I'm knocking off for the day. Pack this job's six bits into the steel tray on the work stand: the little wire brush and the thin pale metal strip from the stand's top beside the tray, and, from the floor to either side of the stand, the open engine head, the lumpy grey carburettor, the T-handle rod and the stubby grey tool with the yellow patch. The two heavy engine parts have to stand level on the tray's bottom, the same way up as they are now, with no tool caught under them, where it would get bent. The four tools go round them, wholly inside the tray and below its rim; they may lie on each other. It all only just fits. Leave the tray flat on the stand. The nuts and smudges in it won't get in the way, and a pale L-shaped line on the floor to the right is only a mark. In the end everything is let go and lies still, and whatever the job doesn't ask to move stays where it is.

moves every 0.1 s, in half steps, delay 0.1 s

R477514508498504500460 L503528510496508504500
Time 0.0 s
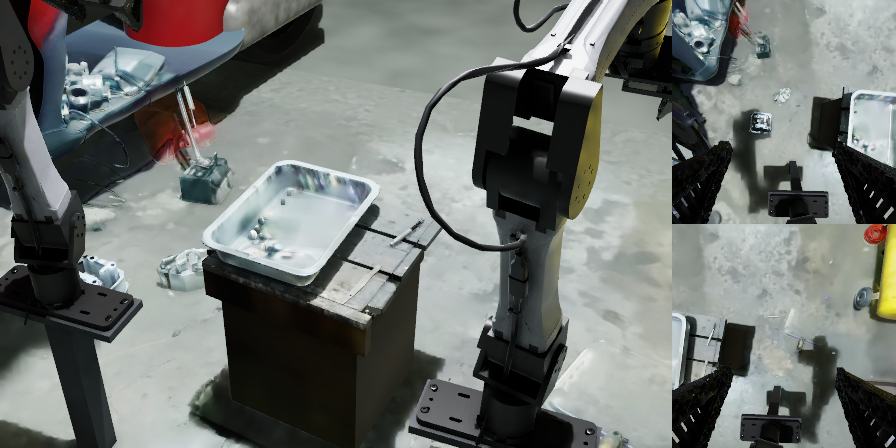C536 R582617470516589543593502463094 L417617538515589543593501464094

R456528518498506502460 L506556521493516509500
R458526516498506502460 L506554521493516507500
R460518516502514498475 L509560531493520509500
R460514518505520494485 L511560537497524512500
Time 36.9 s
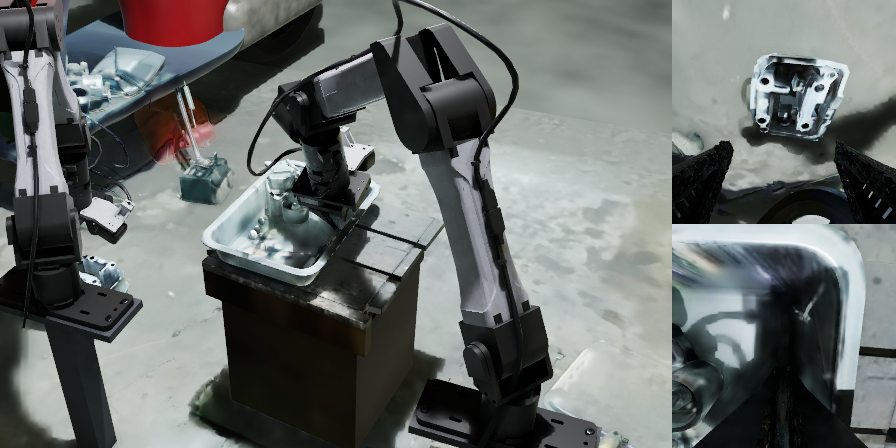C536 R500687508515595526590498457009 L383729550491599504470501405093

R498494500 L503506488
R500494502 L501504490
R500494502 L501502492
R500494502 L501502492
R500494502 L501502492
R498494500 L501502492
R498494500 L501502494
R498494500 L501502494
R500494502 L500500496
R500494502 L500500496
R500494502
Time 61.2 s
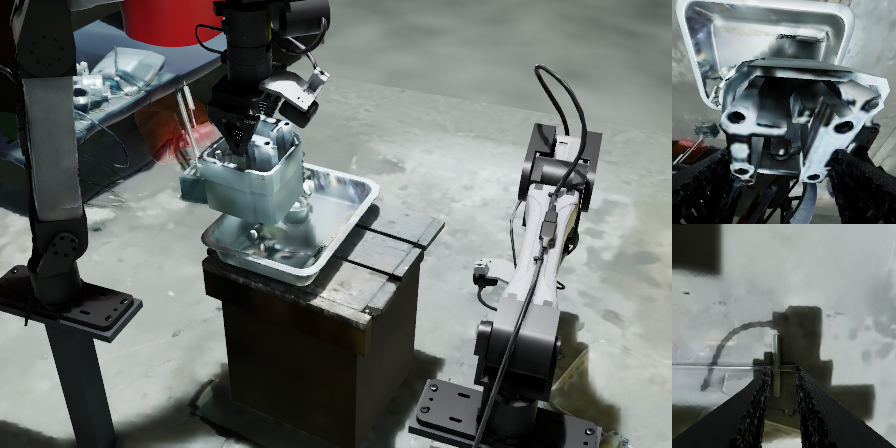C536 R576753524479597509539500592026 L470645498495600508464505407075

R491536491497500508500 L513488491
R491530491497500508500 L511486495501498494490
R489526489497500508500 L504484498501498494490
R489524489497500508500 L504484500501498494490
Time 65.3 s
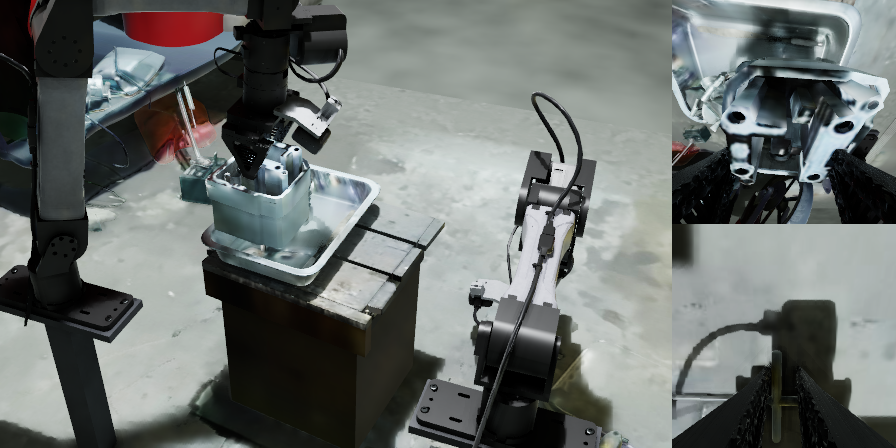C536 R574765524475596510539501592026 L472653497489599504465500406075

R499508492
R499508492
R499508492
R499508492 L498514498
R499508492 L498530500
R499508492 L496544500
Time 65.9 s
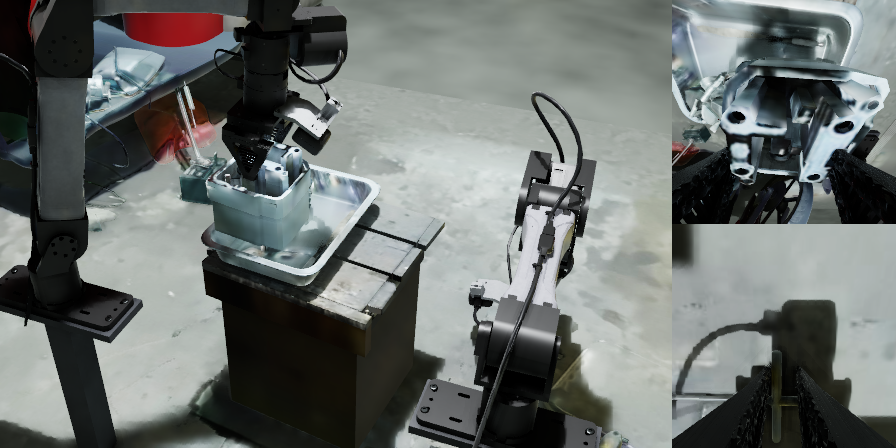C536 R574765524475596510539501592026 L472655497488599504465500406075

R499508492 L500544502
R499508492 L504528502
R499508492 L508518505503500494490
R499508494 L508514505503500494490
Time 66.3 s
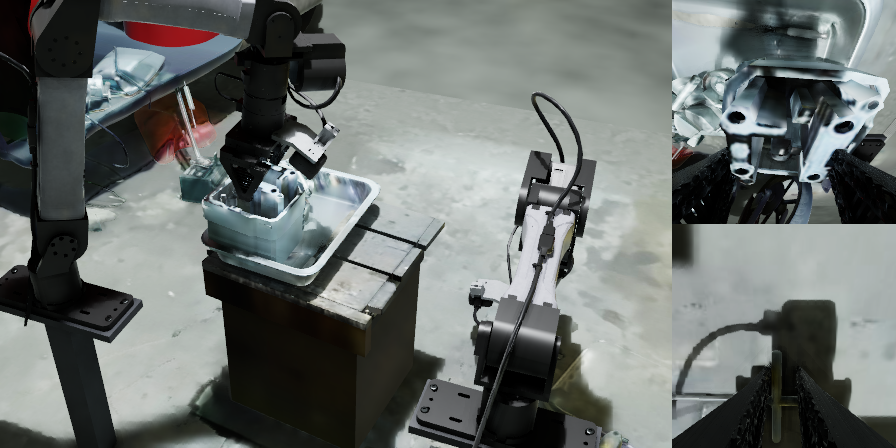C536 R574765524475596510539501592026 L470663497487599503465498406075

R499508492 L504516504
R499508492 L500512502
R499508492 L498510502
R499508492 L498508502
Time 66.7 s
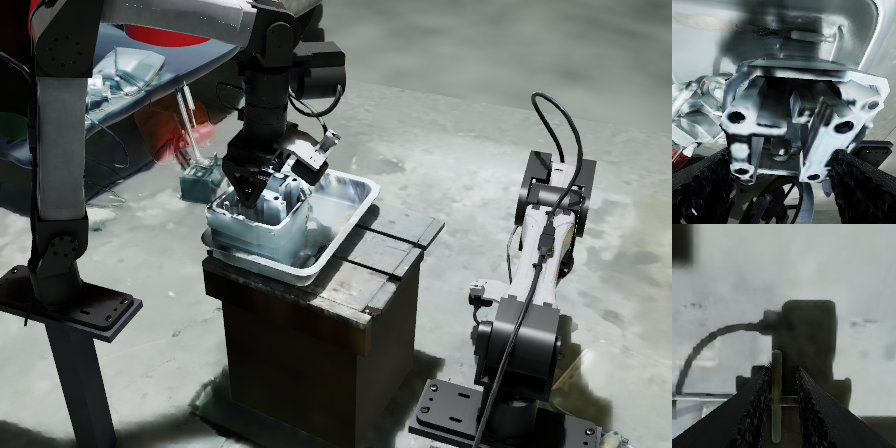C536 R574765524475596510539501592026 L471666497487599503466499406075

R499508492 L500510502
R499508494 L500510502
R499508492 L498512502
R499508492 L498512502
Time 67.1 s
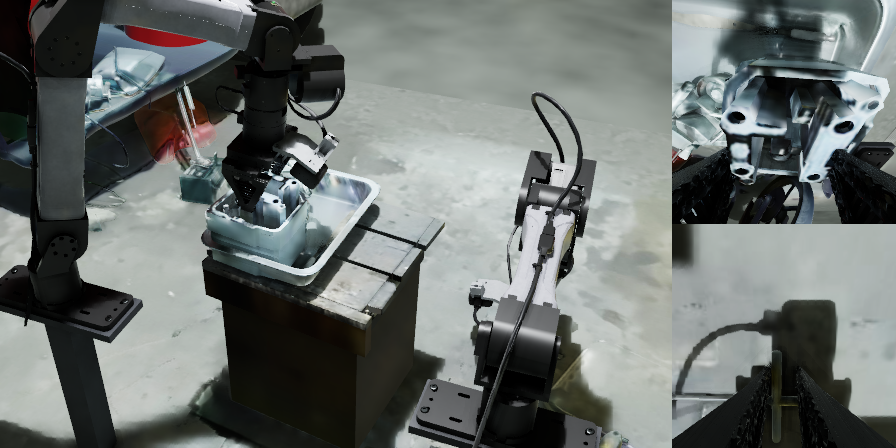C536 R574765524475596510539501592026 L470666497488599503466499406075

R499508492 L500510502
R499508492 L500510502
R499508492 L500510502
R499508492 L500510502
R499508492 L500510502
R499508492 L500510502
R499508492 L500510502
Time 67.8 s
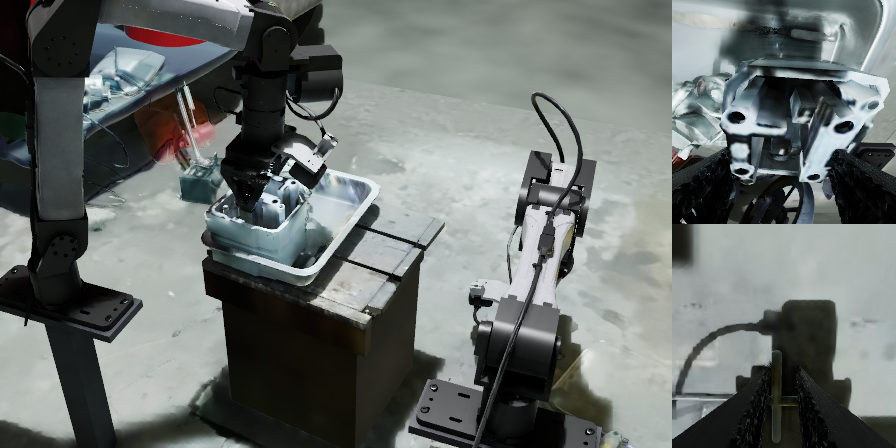C536 R574765524475596510539501592026 L470667497489599504466500406075

R499508492 L500510502
R499508492 L502510502
R499508492 L502510502
R499508492 L502508502
R499508492 L502508502
R499508492 L502508502
R499508494 L502510502
R499508494 L502508502
R499508492 L502508502
R499508492 L502510502
R499508492 L502508502
R499508492 L502508502
R499508492 L502508502
R499508492 L502508502
R499508492 L502508502
R499508492 L502508502
R499508492 L502508502
R499508492498500500492 L500508502502500500519
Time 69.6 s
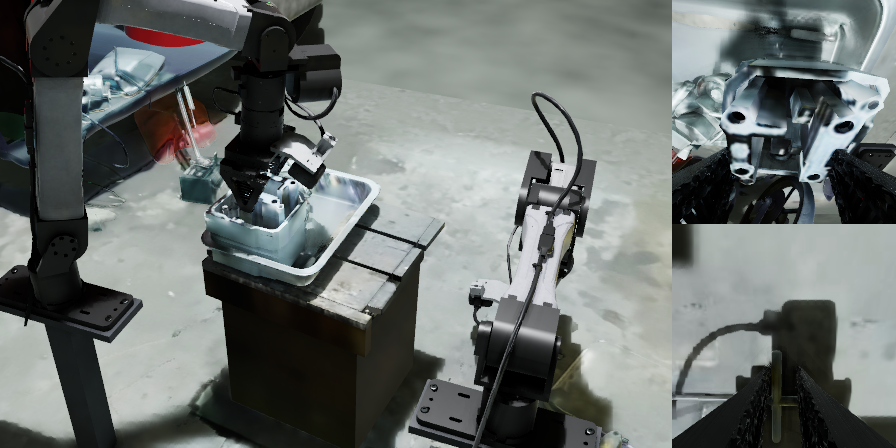C536 R574765524475596510539501592026 L470667497489599503466500406075

R499508492498500500492 L500508500502500500519
R499508490496500500495 L500508500502500502517
R499508490 L498508500
R499508490 L496508500
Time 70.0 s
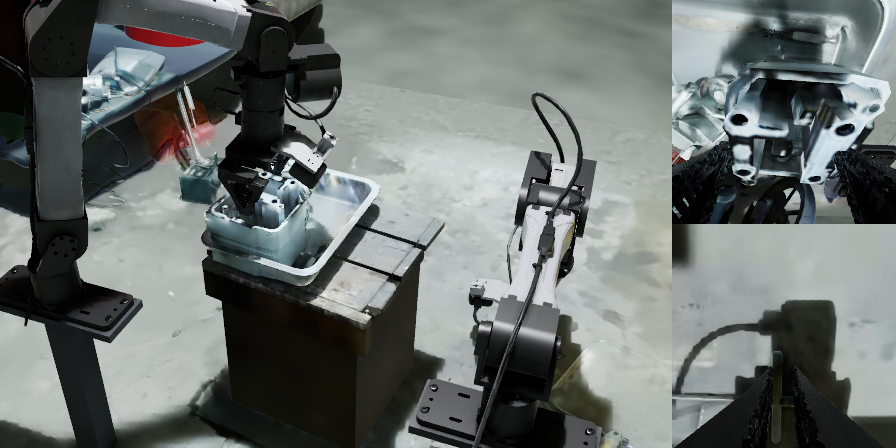C536 R574765524475596510539500592019 L471667497490599504465500406092

R499508490 L496508500
R499508490496500500493 L496508500
R499508490496500500493 L496508500
R499508490496500500495 L496508500
R499508490 L496508500
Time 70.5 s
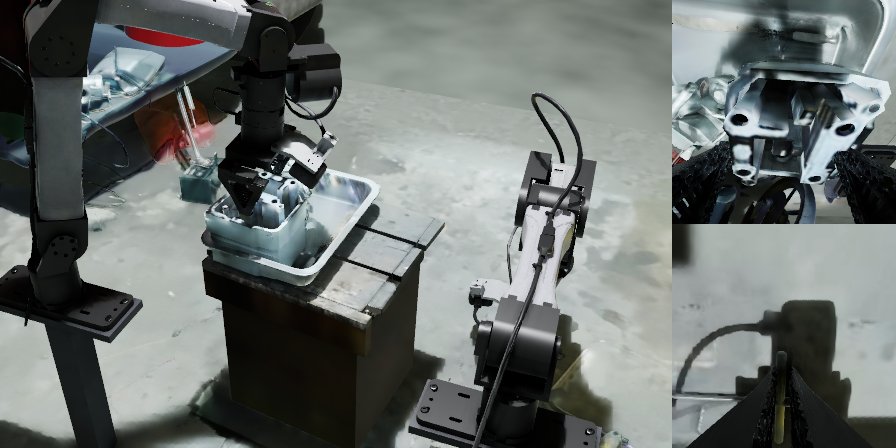C536 R574765524475596510539500592012 L471667497490599504465500406093

R499508490 L496508500
R499508490 L496508500
R499508490496500500489 L496508500
R499508490496500500489 L496508500
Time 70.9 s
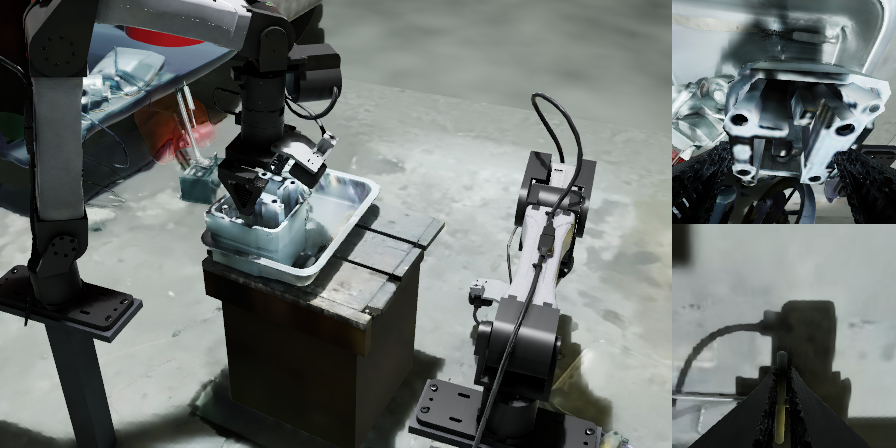C536 R574765524475596510539501592008 L471667497490599504465500406093

R499508490496500498493 L496508500
R499508488496500498494 L496508500
R499508488496500498494 L496508500
R499508488 L496508500
R499508488 L496508500
R499508488 L496508500
R499508488 L496508500
R499508488 L496508500
R499508488 L496508500
R499508488 L496508500
R499508488 L496508500
R499490488 L494478499503500490500
R499472488 L494448499508500479500
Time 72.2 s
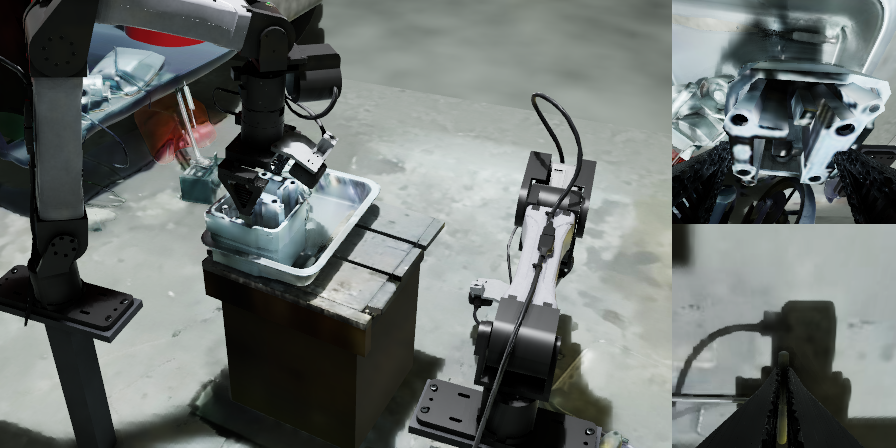C536 R574765524475596510539500592008 L471667497491599504465501406093

R499452488 L485418509511498465500
R499432490 L480394518514498455500
R504414498 L465404535508492461500
R509398513 L451426546497488470500
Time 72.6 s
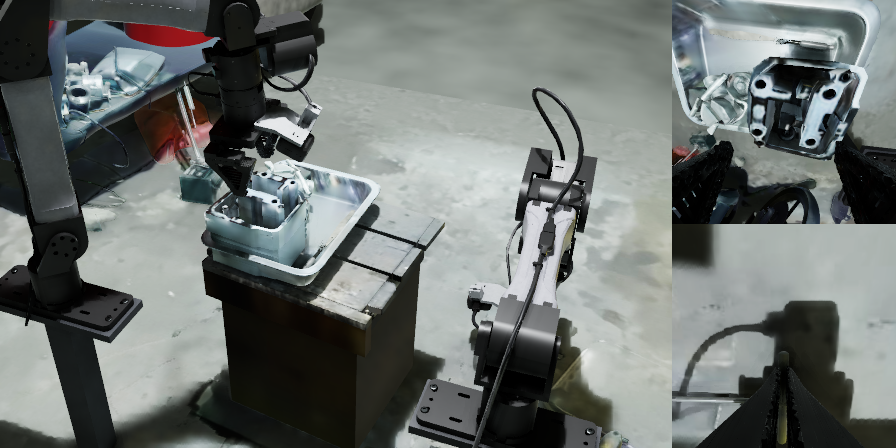C536 R572764519473596507539504592008 L467654500510599512470515406093

R512386521 L445448547486486479500
R514400525504500496494 L464468523485496487500
R511394515 L464466515483498484500
R506386503 L458458516482500482500
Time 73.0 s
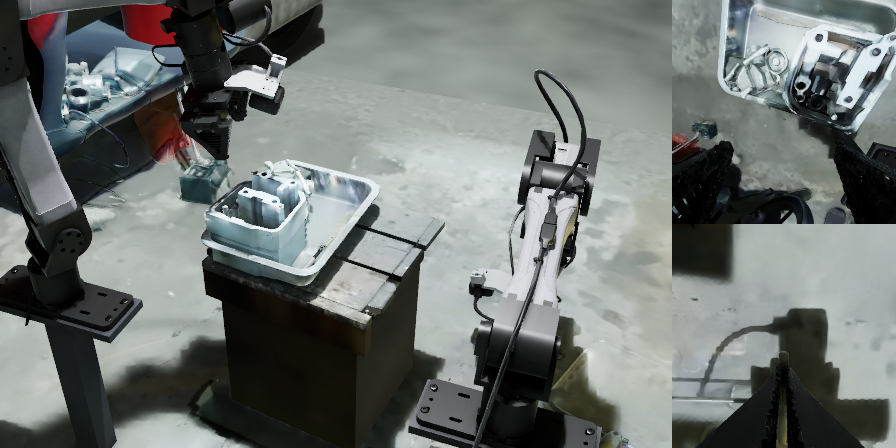C536 R573755521474596509539501592008 L461650510517598510480514403093

R503370492 L445450531482494478500
R506382505 L458452518486498481500
R507378509 L467450513486502479500
R504378500 L465448513486502479500
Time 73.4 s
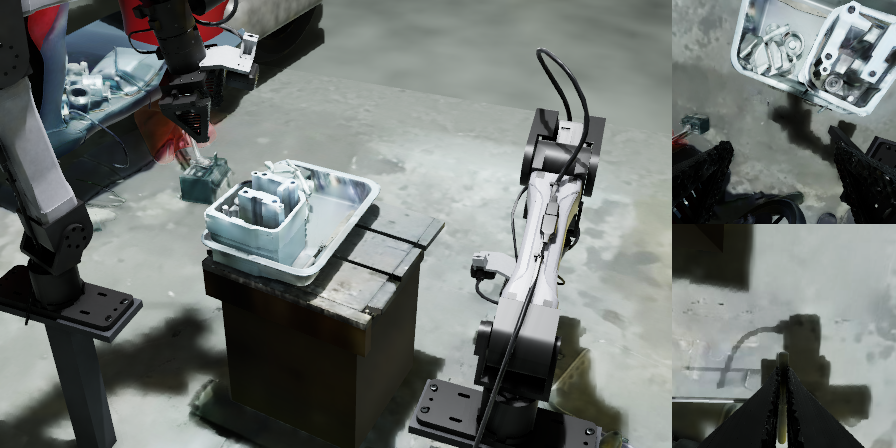C536 R573744521474596510539501592008 L452647518522597506489508401093

R499370486 L453444528484496476500
R501384492 L466456515486498481500
R500380496502498502494 L480466504484502482500
R497378490 L484472498482504482500
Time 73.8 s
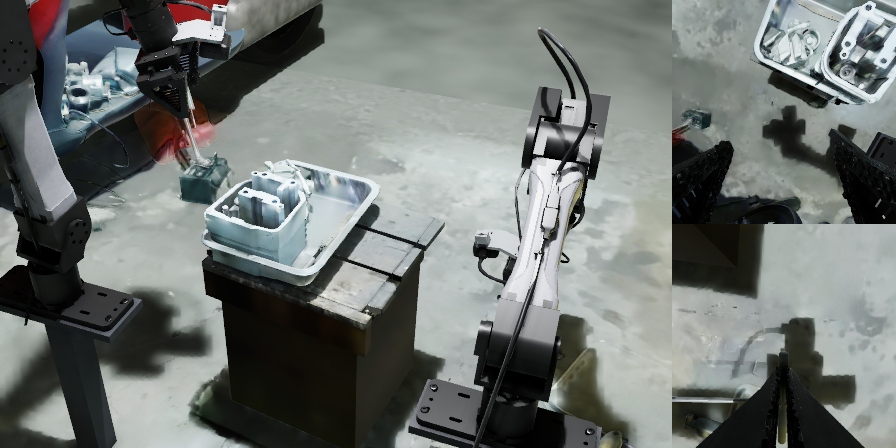C536 R573732520474596510539501592008 L444642525529596505497506400093

R492368481499496506494 L479466508484502482500
R491384485501496506494 L484468504487500485500
R491380489503494506494 L499474490489504487500
R488378483501492508494 L508478479489508489500
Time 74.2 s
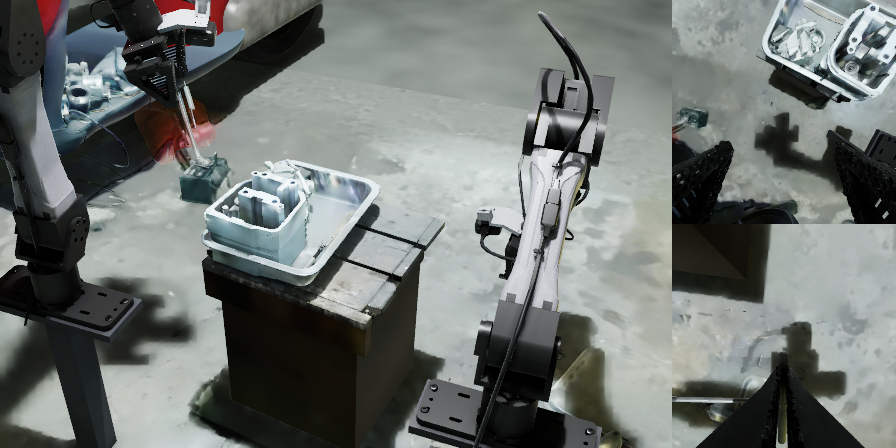C536 R572721520473596510538501592008 L440640530533594503500503400093

R486368477499492508494 L510480479491506491500
R490382481501494506494 L510480481491506491500
R490376483503494506494 L510480481493504491500
R490372483503492508494 L510480481493504491500
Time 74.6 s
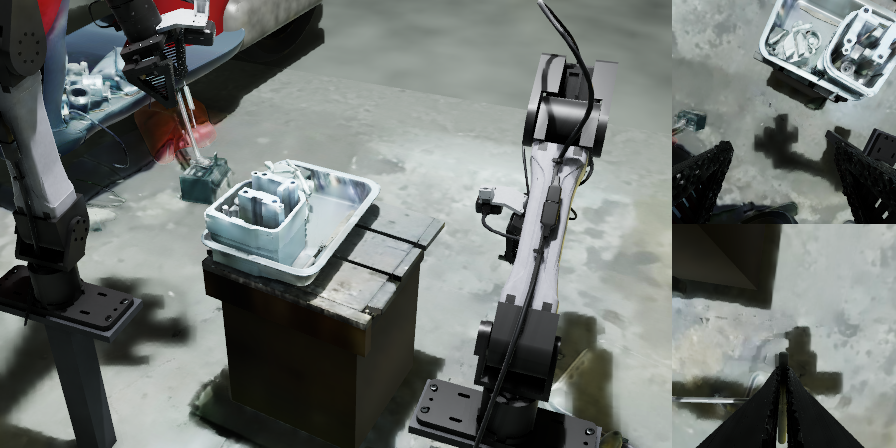C536 R570710519470595509537503593007 L440640529534594501498502400093

R490362481503492508494 L510480483493504493500
R493374487505494507494 L510480483493504493500
R493368489507494507494 L510480483493504493500
R489366485505494507494 L508482483493504493500
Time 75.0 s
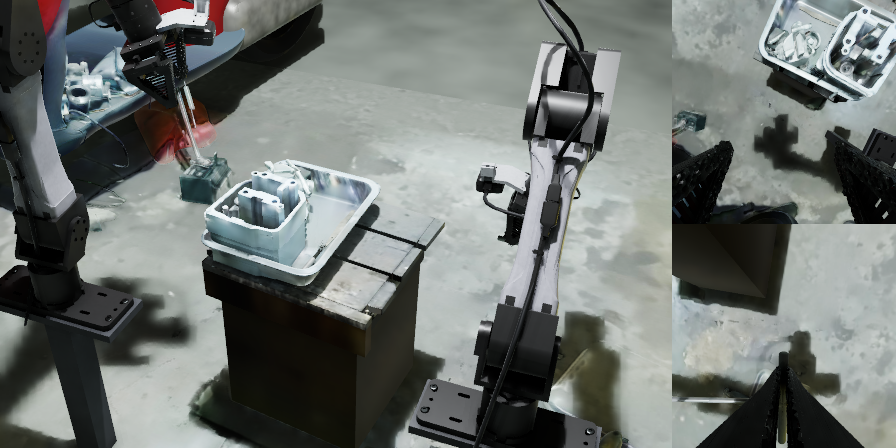C536 R568699517466594508535504594007 L440640529534594502498502400093

R484356482505492509494 L508482483493502493500
R488372483505494507494 L507484485493502493500
R472374481507494507494 L507488487495502493500
R456376480505492509494 L507488487495502493500
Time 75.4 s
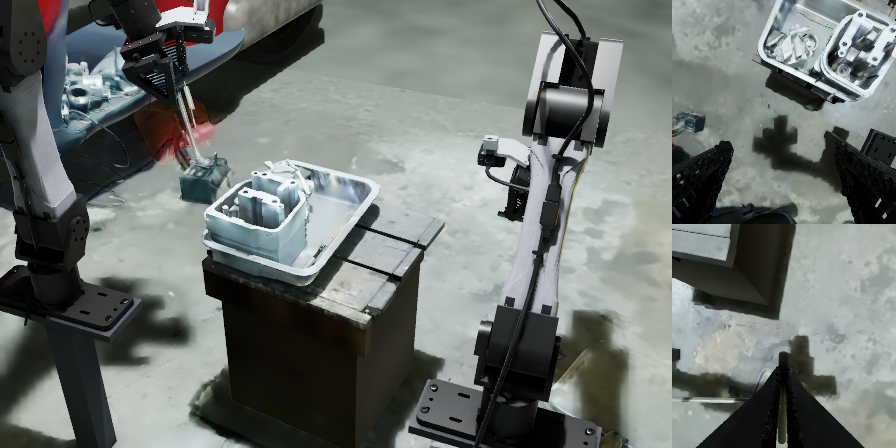C536 R567688518464593509533504594007 L440639528535594500498501400093

R444370481505492509494 L505488488494502495500
R451384485507494509494 L505488488494502495500
R435392486507494509494 L505488488494502495500
R425402485505496509494 L505488488494502495500
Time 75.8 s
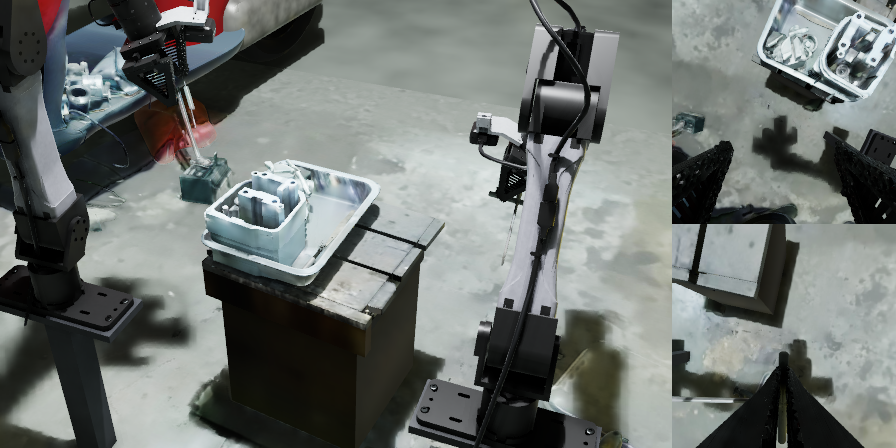C536 R561679517460591509530504595007 L440639528535594500498501400093

R413402488505496509494 L505488488494502495500
R429410487505498509494 L505490488496502496500
R427414489505500509494 L503496490
R425420489505502509494 L503498494
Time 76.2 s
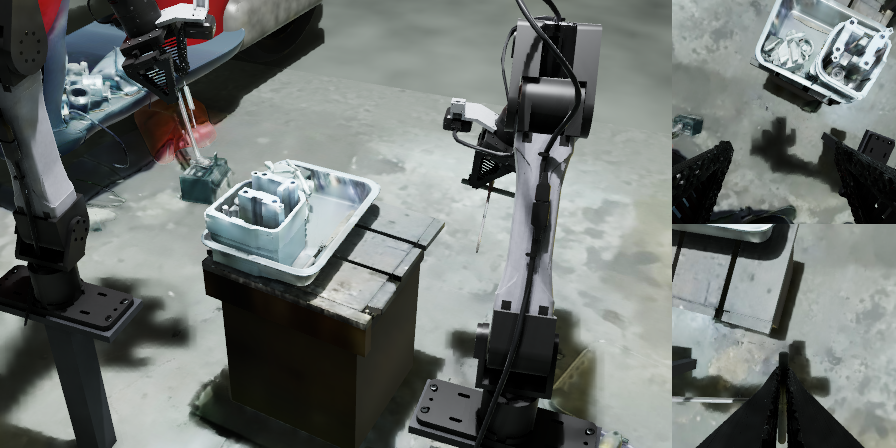C536 R549674518457590508527505596007 L441638527536593498497499400093

R412420492507500509494
R425424491507500507494
R426428493509500509494
R428432495509502509494
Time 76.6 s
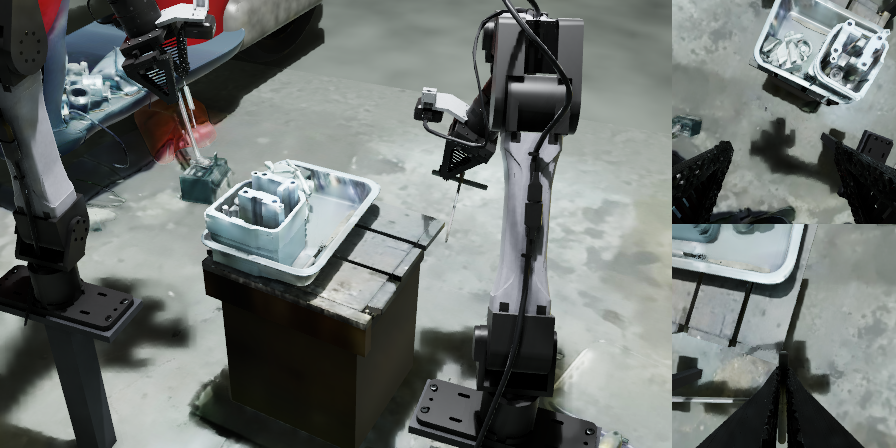C536 R537670518455589506525506597007 L441638527537593498497499400093

R418430498509502509494
R430432499511500507494
R427430503513500507494
R427426509515502509494
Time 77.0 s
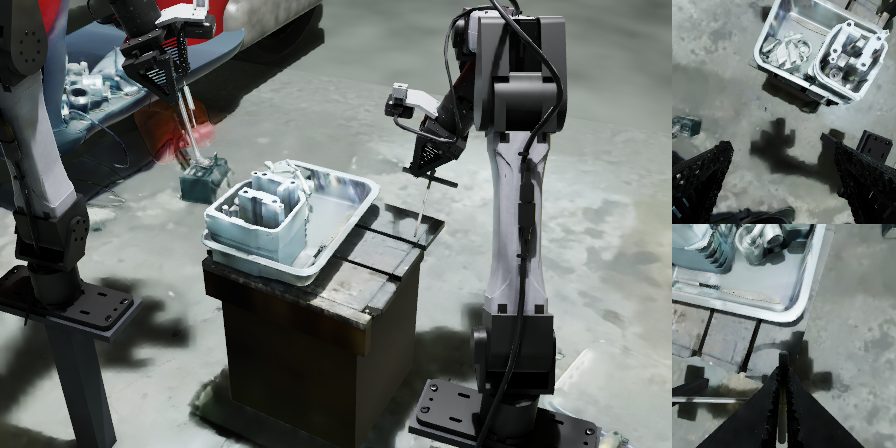C536 R526669517453588503523509597007 L441638527537593498497499400093

R416420512517502510494
R431420511519500510494
R428422515519500510494
R426424517519502512494
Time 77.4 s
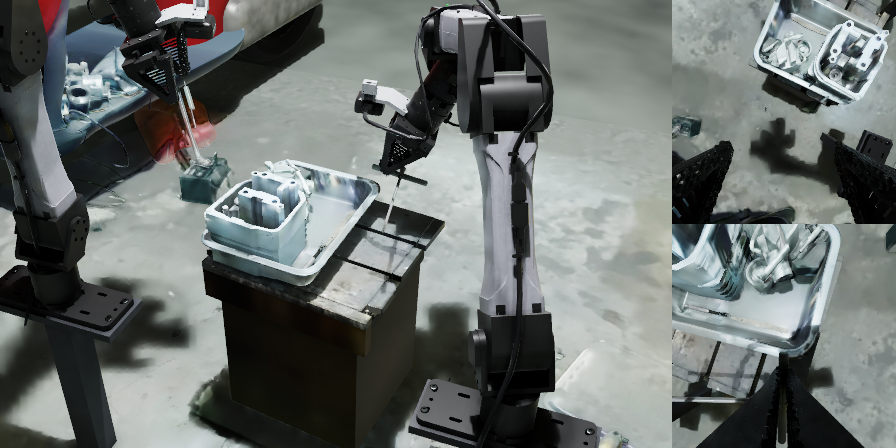C536 R514668517451587502522510597007 L441638527537593498497499400093

R416426520519502512494
R428432515519500512494
R438454516517502514494
R454472518516506518494
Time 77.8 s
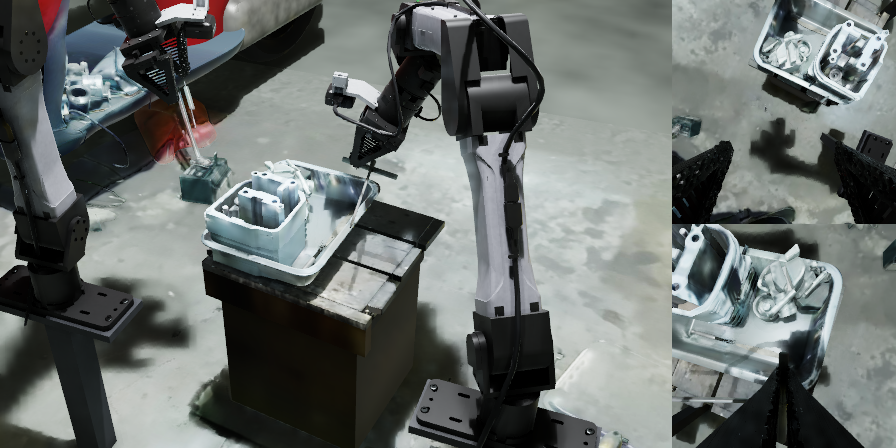C536 R503665518448585504520508598007 L441638527537593498497499400093

R460482518516508518494
R463488511514506517494
R461474512517504516494
R470460515519502514494
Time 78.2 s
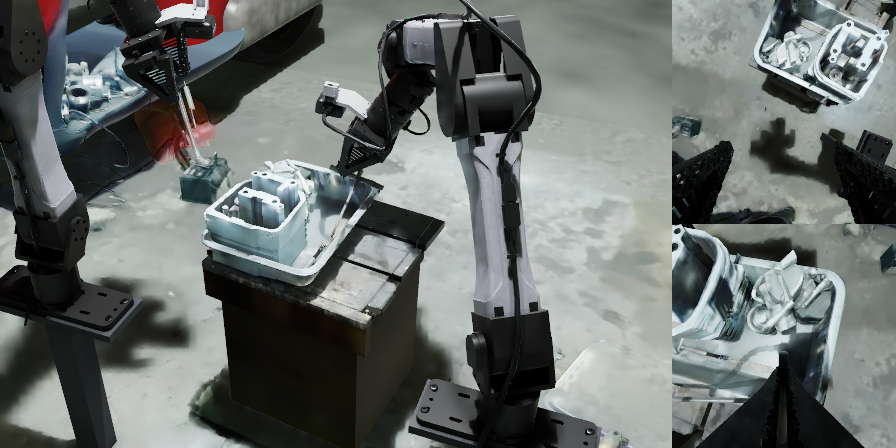C536 R499671519445583506524509597007 L441638527537593498497499400093

R477458514517502514494
R483462512517502512494
R483466506515502511494
R483468506515502511494
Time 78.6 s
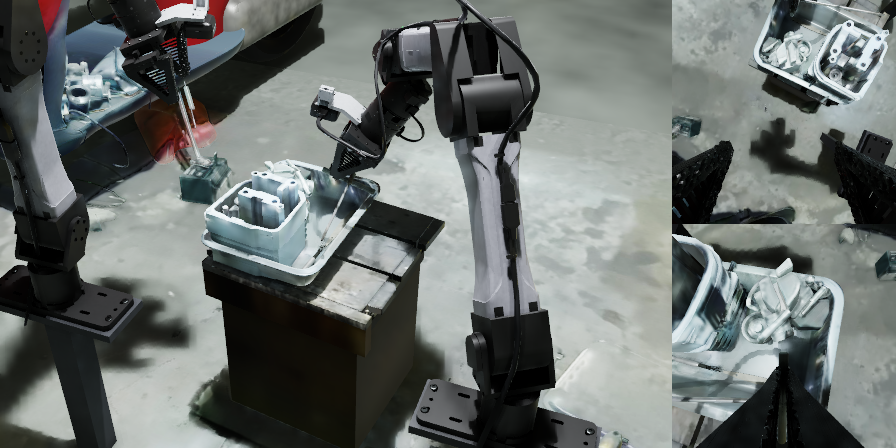C536 R497671521442581509525507597007 L441638527537593498497499400093

R484474504513500511494
R484480502511500509494
R486480501509500507494
R490480499510500505494
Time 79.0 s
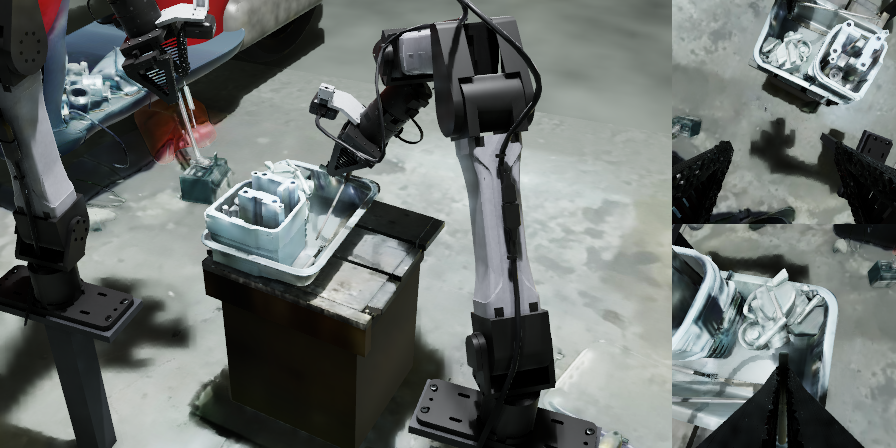C536 R496672521439579511525506597007 L441638527537593498497499400093

R494474499508500505494
R496470504510500505494
R496468502508500503494
R496470502508500503494
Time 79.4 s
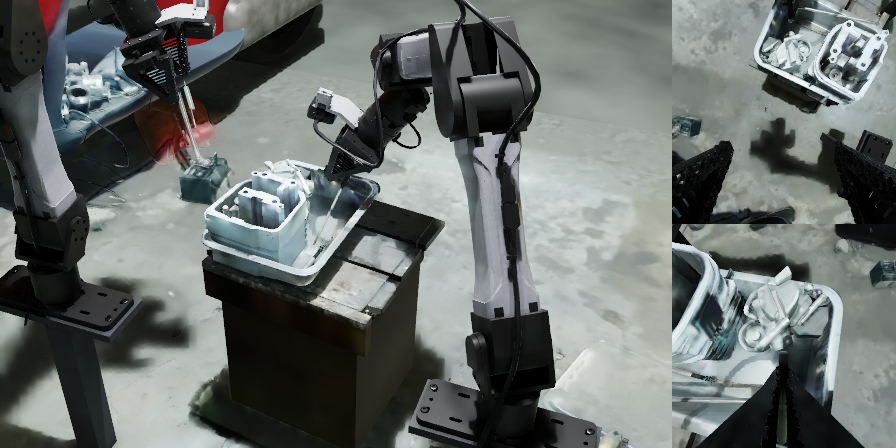C536 R495673521439579511525506597007 L441638527537593498497499400093

R496468502510500503494
R496468502510500503494
R496470502508500503494
R496468502508500503494
R496468502508500503494
R496468502508500503494
R496468502508500503494
R496468502508500503494
R496468502508500503494
R496470502508500503494
R498470502508500503494
R498476502508500503494
R500484502506500503494
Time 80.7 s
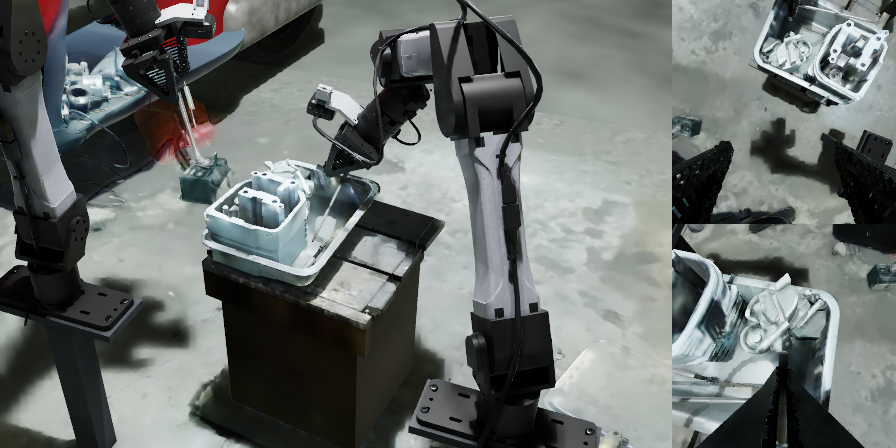C536 R495670521439578513526504597007 L441638527537593498497499400093

R500488502
R498488502
R498488502
R500488502
R500488502
R498486502
R498486502
R493494507507502509494
R489502513509506515494
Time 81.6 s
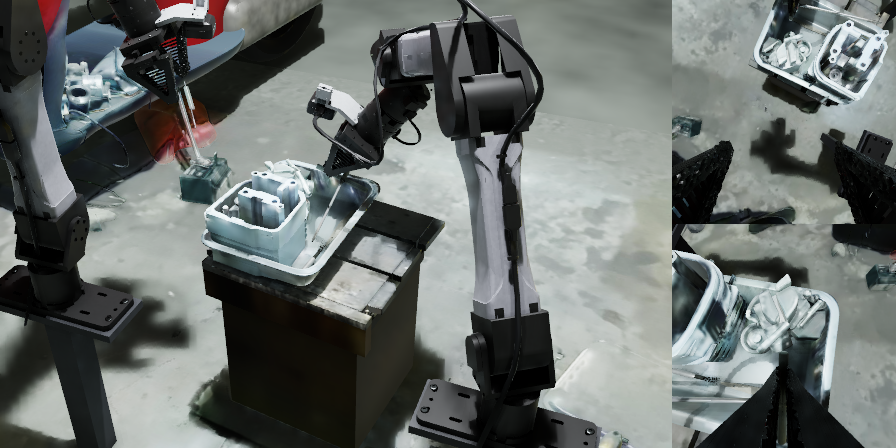C536 R495671521439578513526504596007 L441638527537593498497499400093

R491514515510508521494
R494514520512506523494
R498502522514504519494
R500494524515504515494
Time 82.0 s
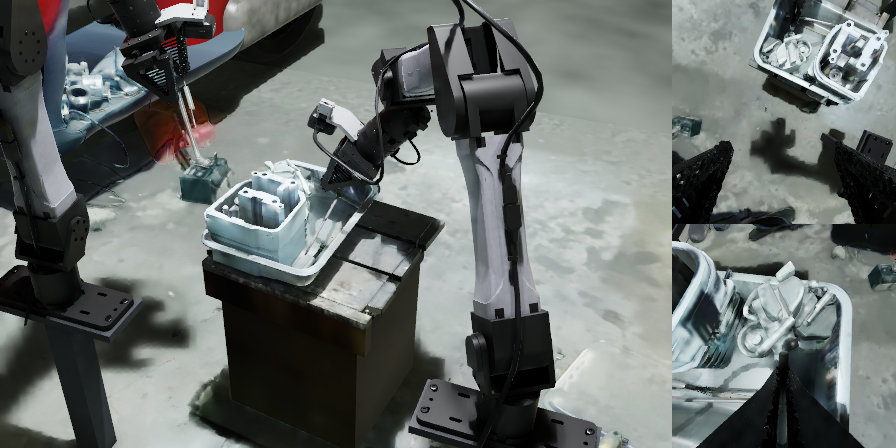C536 R493677520434573514528506596007 L441638527537593498497499400093

R506496525513504511494
R510500521509504509494
R510500517507504507494
R511504515506504505494
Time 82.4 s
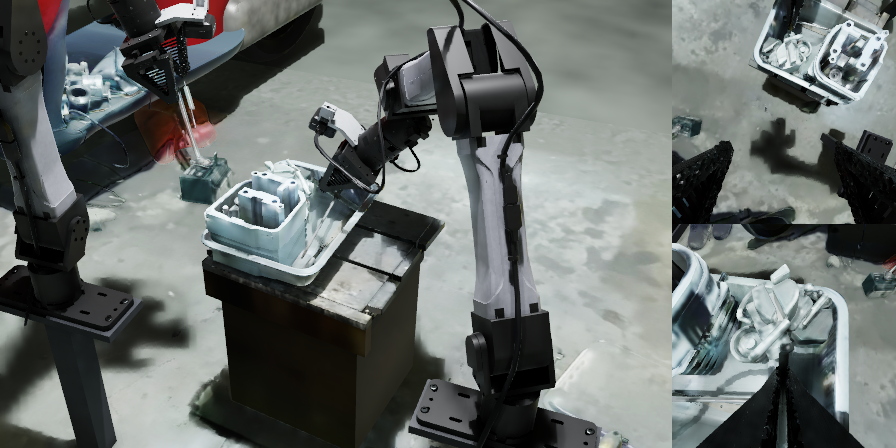C536 R493677522431570518529504596007 L441638527537593498497499400093

R513510513504504502494
R513514513
R515516513502504500494
R515516511
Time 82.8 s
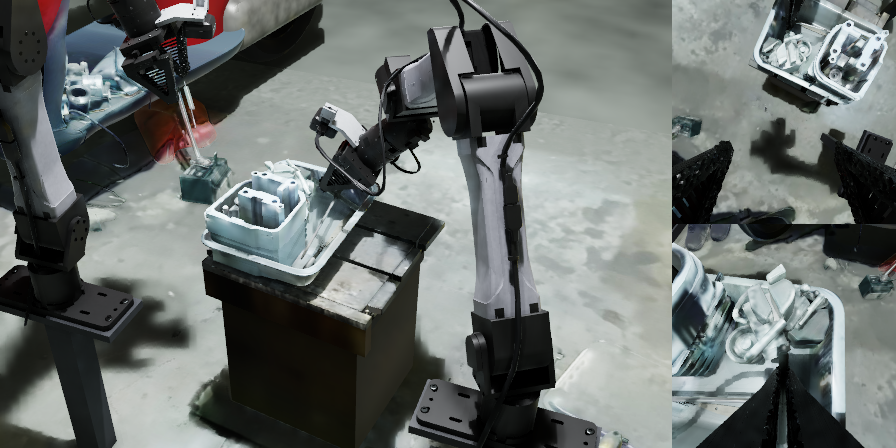C536 R493678522431570519529503596007 L441638527537593498497499400093

R513516509
R513516509
R513516509
R513516509
R513516509
R513516507
R513516509
R513516509
R513516509
R513516507
R513516509
R511516507
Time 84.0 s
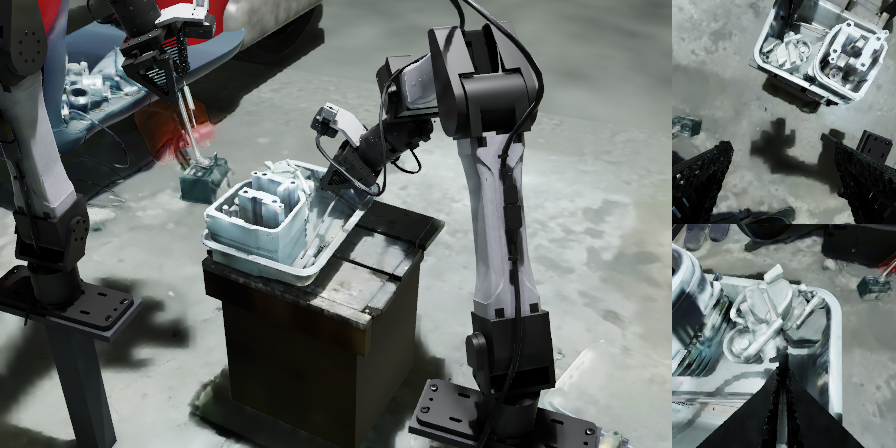C536 R494678523431570520530502595007 L441638527537593498497499400093

R510516505
R508516505
R508516505
R510516505
R508516505
R508516505
R508516505
R510516505
R508516505
R508516503
R506516503
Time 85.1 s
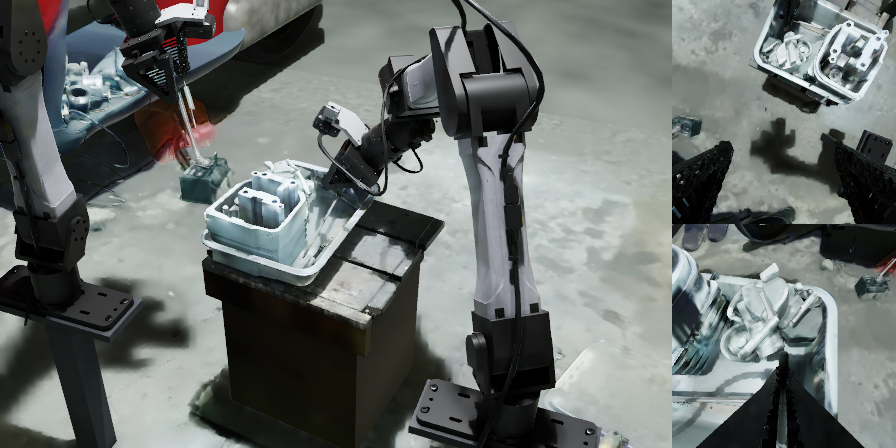C536 R494678523431570521530502595007 L441638527537593498497499400093

R506516501
R508522503495508489494
R509528507492514481494
R507538507489514469494
R505542507486510460494
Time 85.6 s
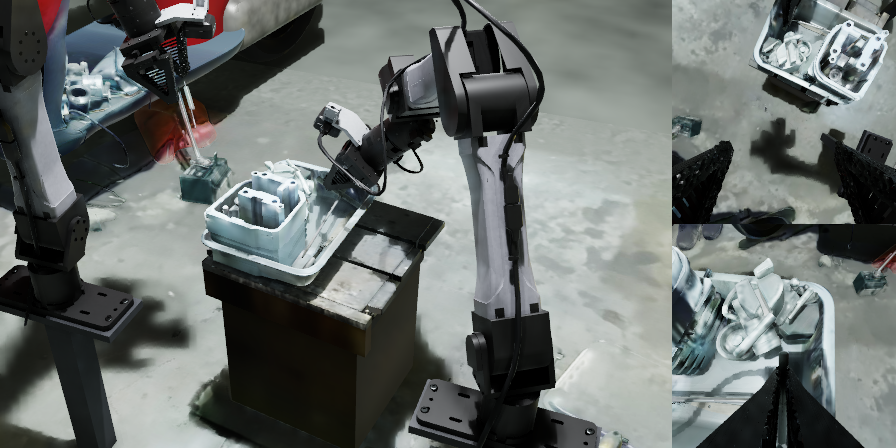C536 R495679524435573522534503594007 L441638527537593498497499400093

R505536507487508465494
R510538503485506464494
R516540502485506462494
R514540501485504462494
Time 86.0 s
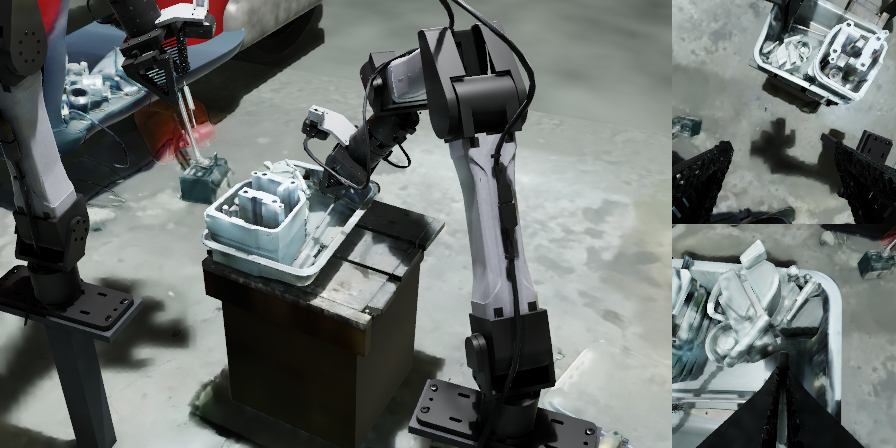C536 R493681524444581518535503594007 L441638527537593498497499400093

R514542499486504460494
R516540500486502460494
R516540500488502461494
R520534500491502467494
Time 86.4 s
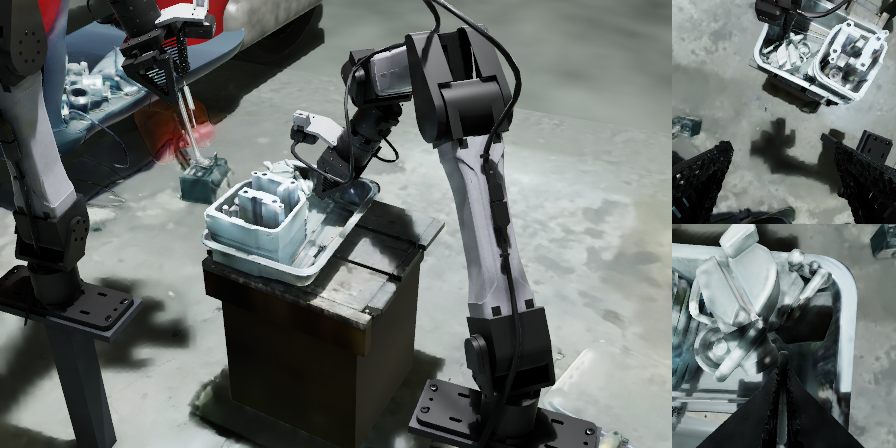C536 R492684524455588513535504593007 L441638527537593498497499400093

R522530498494502475494
R522528498496502480494
R520526498496502484494
R520526500496502484494
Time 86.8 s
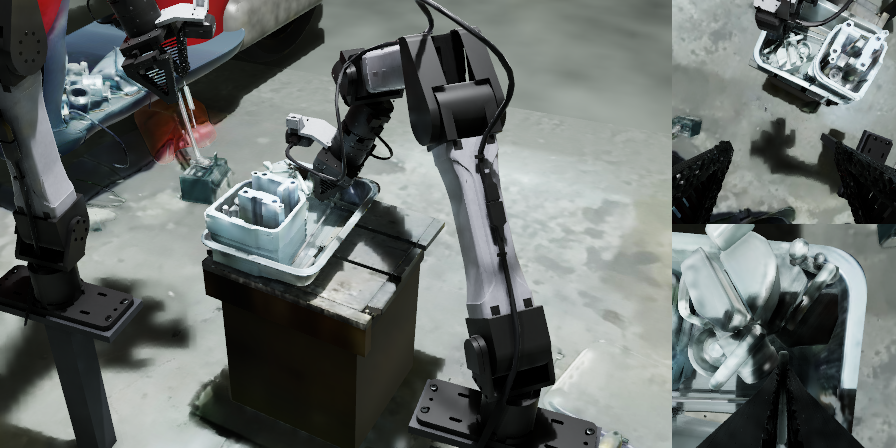C536 R492684524459590513535503593007 L441638527537593498497499400093

R518524500495502485494
R518524500495502485494
R518524500495502485494
R518524500495502485494
R518524500495502485494
R518524500495502485494
R518524500495502485494
R516522500497502488494
